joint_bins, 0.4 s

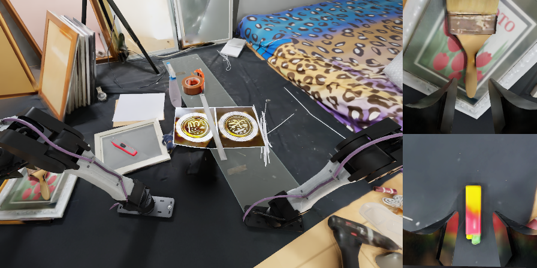R joints -63 108 61 0 -14 -14, 230 -620 40, 51 -49 -71, -69 -72 1, 46. L joints 88 112 98 -59 17 41, 46 648 124, 31 27 -91, 69 -73 2, 41. Camera -194 10 722, 61 6 -79, 10 -100 0

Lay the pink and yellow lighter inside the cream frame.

128 133 125 136 129 128 133 128 128 128 128 128 128 122
